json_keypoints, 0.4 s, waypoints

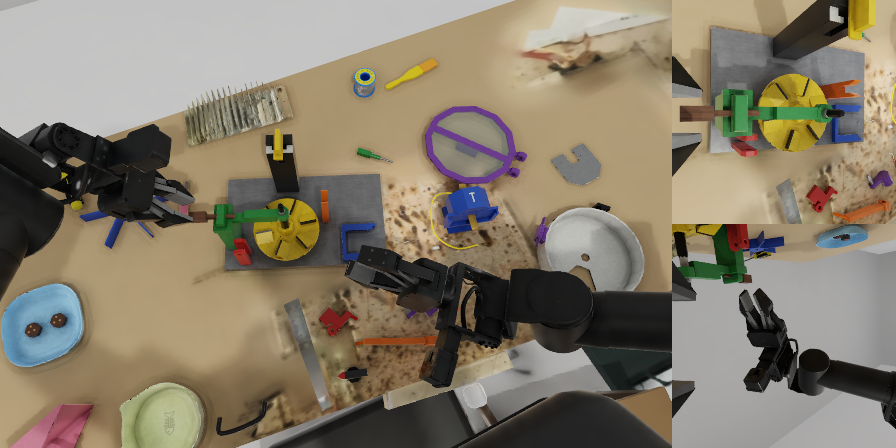R 323 -62 195, 63 75 20, -7 -21 98, 60. L 520 155 162, -19 -47 -86, -94 34 2, 27. Camera 167 39 822, 33 -14 -93, -38 -92 0
{"right": {"points": [247.6, -151.8, 170.5, 326.1, -53.8, 156.0, 320.6, -70.4, 233.9]}, "left": {"points": [542.1, 211.0, 265.7, 497.4, 163.0, 162.4, 541.9, 146.7, 161.7]}}

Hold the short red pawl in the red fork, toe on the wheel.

{"right": {"points": [258.0, -191.5, 230.7, 327.7, -108.4, 165.1, 348.7, -103.9, 243.6]}, "left": {"points": [564.8, 271.6, 273.7, 521.0, 223.5, 170.1, 565.8, 207.4, 169.6]}}
